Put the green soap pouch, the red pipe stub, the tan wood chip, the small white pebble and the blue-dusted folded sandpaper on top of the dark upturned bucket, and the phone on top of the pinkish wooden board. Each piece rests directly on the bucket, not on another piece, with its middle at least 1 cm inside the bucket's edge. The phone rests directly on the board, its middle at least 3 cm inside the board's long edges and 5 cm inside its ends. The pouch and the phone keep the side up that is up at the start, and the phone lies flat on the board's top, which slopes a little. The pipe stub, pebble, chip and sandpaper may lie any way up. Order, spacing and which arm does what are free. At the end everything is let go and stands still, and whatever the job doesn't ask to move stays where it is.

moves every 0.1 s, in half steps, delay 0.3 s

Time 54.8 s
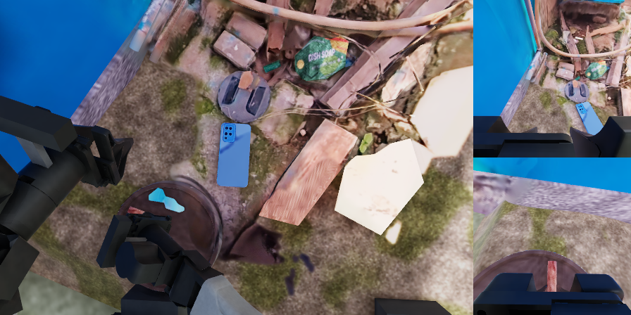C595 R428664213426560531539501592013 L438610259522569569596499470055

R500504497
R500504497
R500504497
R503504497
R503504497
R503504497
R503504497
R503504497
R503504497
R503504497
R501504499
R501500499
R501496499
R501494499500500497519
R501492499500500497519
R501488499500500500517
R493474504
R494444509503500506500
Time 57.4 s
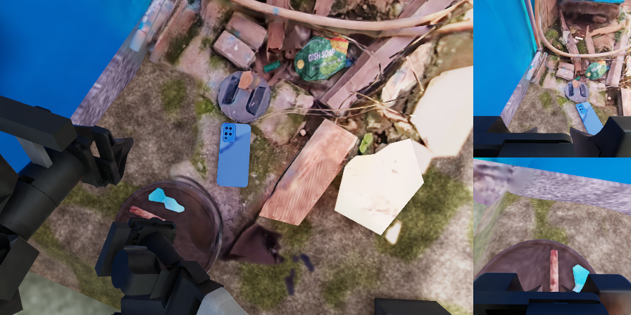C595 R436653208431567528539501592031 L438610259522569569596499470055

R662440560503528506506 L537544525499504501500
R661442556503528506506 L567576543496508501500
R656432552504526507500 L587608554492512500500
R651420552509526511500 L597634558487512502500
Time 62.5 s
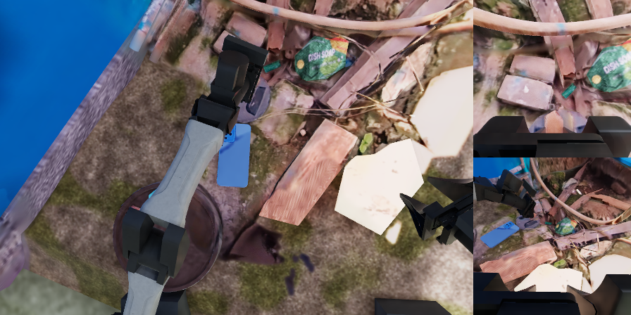C595 R563627238460566563585502552051 L486685300522576562593504463027

L501482496
L500462494
L497432486
L495402479
L488372463
L482346458508500497490
L480340455511500494490
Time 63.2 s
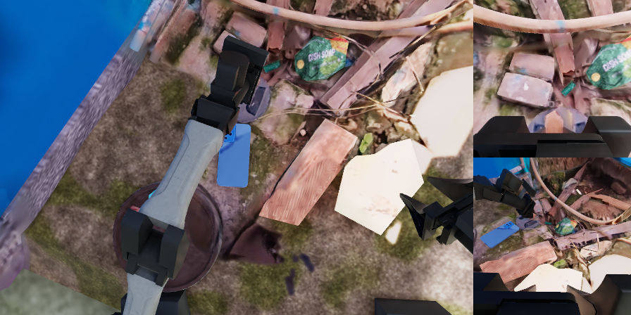C595 R563627238460566563585502552051 L485684297521579558593503462027

L480346458514500494490
L481378462513500496490
L483408466508500497490
L487440479506500497490
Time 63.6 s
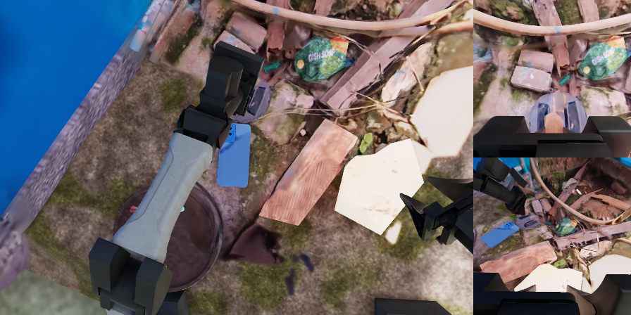C595 R563627238460566563585502552051 L482669289521579558593503462027

L490456487
L491464492
L493460496
L493456499507500498490
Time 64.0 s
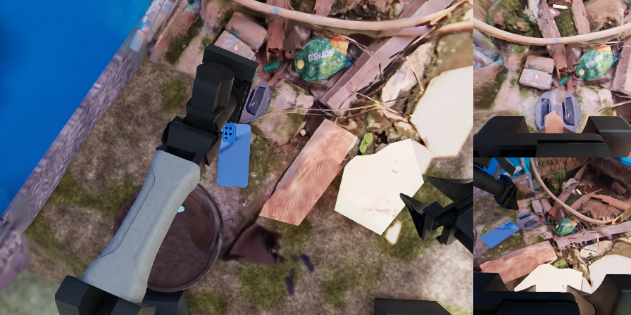C595 R563627238460566563585502552051 L481660285521577560593503462027

L494456500507500498490
L494458500507500498490
L494468503
L496486501
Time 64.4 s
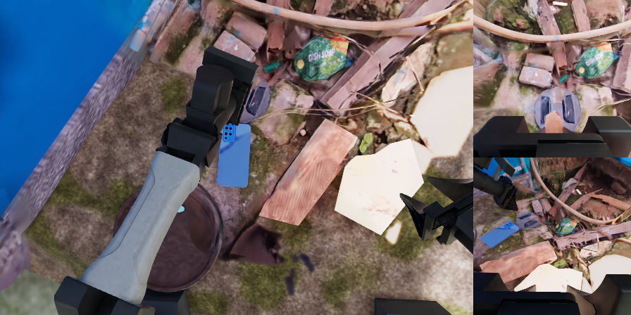C595 R563627238460566563585502552051 L481659284521578559593503462027

L496502501
L496510499
L497508500
L499508499
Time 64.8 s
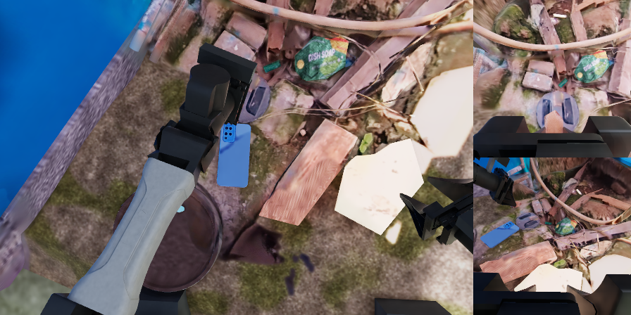C595 R563627238460566563585502552051 L481654284522576562593504463027

L500508500
L499508499
L499508499
L499506499
L500506500
L500506500
L500506500
L500504500
L500504500
L500504500
L500504500
L500504500
L480500469500488500490
L458498437500476500490
L429484395499460499490
L419450388507446496490
L414428388511438494490
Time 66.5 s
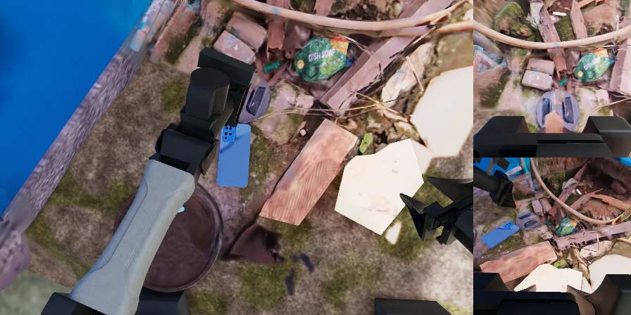C595 R563627238460566563585502552051 L478659278520578560593504464027

L408430388513434496490
L407446384511432494490
L405458380510432496490
L404462378510432496490
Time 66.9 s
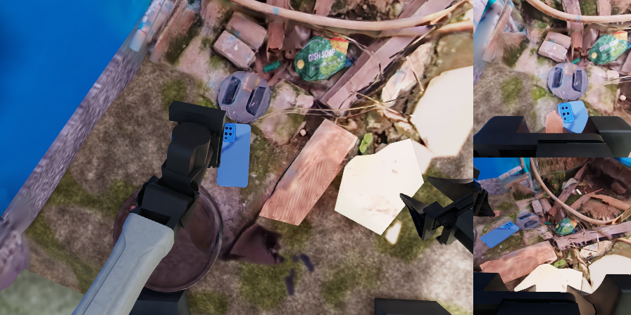C595 R563627238460566563585502552051 L465654255504578562599504489027

L401462378511430497490
L399462380511430497490
L399464380513430496490
L399468380514430497490
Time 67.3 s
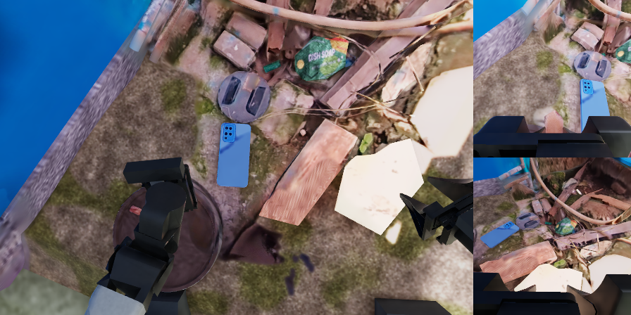C595 R563627238460566563585502552051 L452651234487578561599505515027

L402470380514430497490
L407482387514434497490
L412494395515438496490
L432530420514456497490
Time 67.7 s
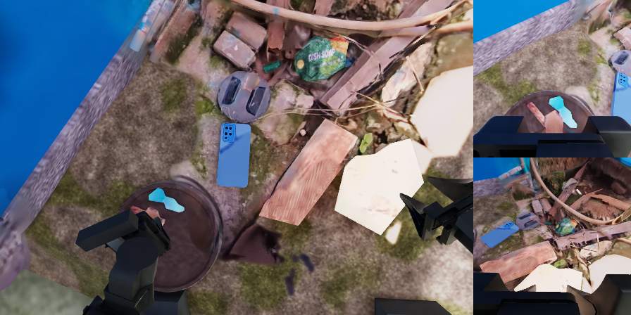C595 R563627238460566563585502552051 L435647207465578552587506549027

L453558443510472498490
L470570462504486501490
L478564471501492501490
L487542485
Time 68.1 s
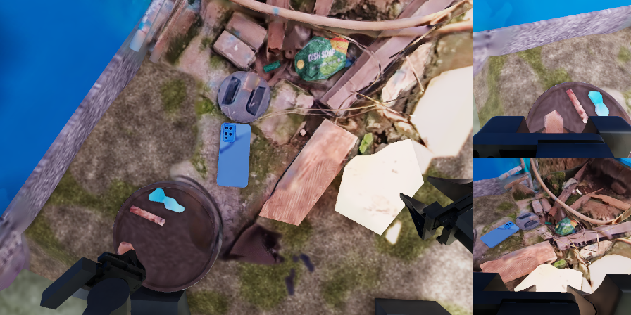C595 R563627238460566563585502552051 L424649192455576547573502568027

L491528492
L496512499
L496506499
L494502497
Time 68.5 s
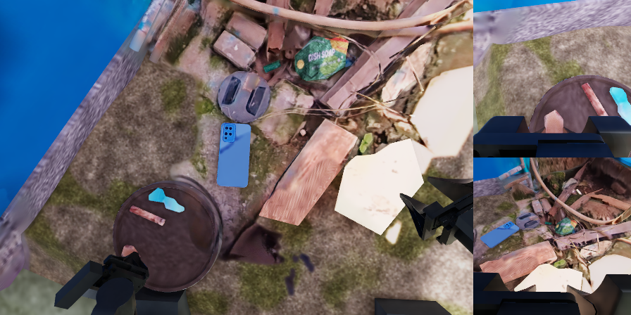C595 R563627238460566563585502552051 L422659188453575546570501571027

L494502497
L497502497
hold
hold
